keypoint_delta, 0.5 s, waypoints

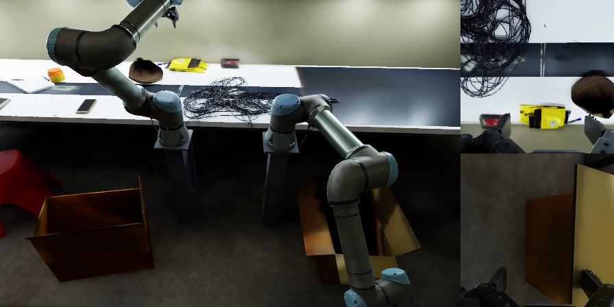R 590 1184 497, 4 76 65, 4 -65 76, 88. L -321 375 1440, 3 87 50, -100 1 6, 87. Camera 1419, 0 64 77, 100 0 0

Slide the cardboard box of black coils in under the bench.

R500523482499500498500502499
